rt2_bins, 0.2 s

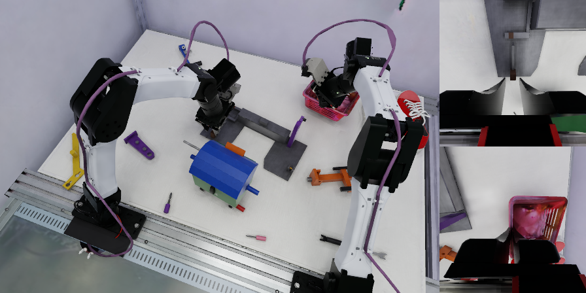R 533 -171 80, 30 44 -84, 94 -27 19, 4. L 347 127 43, 31 -8 -95, -22 -98 2, 32. Camera -153 -67 800, 50 17 -85, 33 -94 1

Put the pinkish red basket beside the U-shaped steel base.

0 125 142 148 127 126 130 255 117 140 139 133 127 145 161
